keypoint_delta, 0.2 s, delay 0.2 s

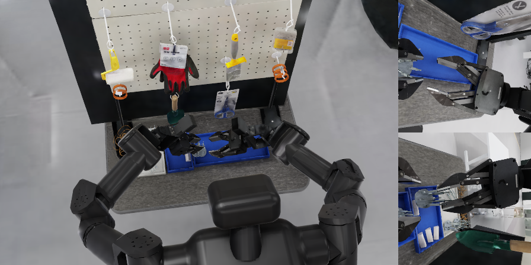R 50 1618 777, -88 47 2, 2 0 100, 50. L -7 1594 773, 67 70 23, 33 0 -94, 26. Camera 1761, 0 89 46, 100 0 0

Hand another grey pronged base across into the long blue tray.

R502496512510501470492501478 L510499501491501523510501473
